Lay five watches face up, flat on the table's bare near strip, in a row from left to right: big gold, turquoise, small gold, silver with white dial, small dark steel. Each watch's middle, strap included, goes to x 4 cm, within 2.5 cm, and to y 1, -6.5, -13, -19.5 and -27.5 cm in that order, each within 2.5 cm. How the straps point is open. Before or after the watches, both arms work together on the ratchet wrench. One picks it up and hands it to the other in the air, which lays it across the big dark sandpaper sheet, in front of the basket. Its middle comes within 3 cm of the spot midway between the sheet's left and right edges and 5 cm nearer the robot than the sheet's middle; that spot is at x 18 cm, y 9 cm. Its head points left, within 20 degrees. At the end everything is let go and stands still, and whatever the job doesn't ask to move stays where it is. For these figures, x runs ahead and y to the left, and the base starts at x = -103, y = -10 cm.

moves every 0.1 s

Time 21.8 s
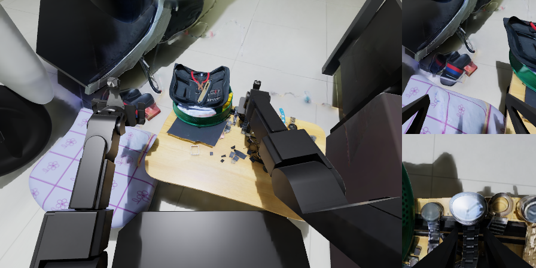C560 R547654364508593535597500476031e560594274 L434617347490554584599516502099e427605231

R499504498499501500469
R500504499499501500469
R498504498499500500481
R498504498499500500481
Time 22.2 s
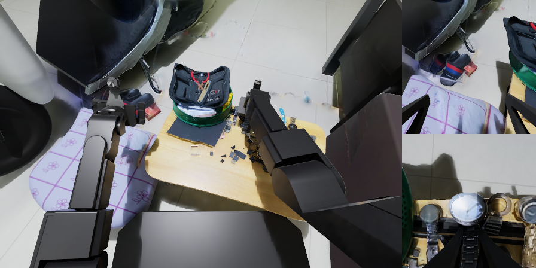C560 R547654364509593535597500475019e560594274 L434617347490554584599516502099e427605231

R498504498499500501482
R498499497
R498495497
R498488499
R499483500
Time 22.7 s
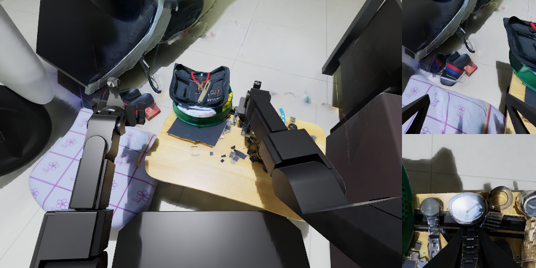C560 R547653362507595530597501475019e561594273 L434617347490554584599516502099e427605231

R500477504
R501470508504499499490
R500476509505499499490
R499485508505500500490
